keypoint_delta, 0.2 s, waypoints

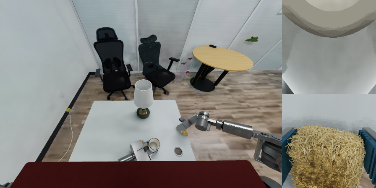R 333 772 313, -11 98 18, 85 0 52, 50. L 88 772 160, 85 34 41, 44 0 -90, 72. Base. Camera 799, -1 75 67, 100 1 0

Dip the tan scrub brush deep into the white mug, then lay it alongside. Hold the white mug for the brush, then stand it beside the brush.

R501485496516499520469499492 L498498502494502512506502487 B500500500
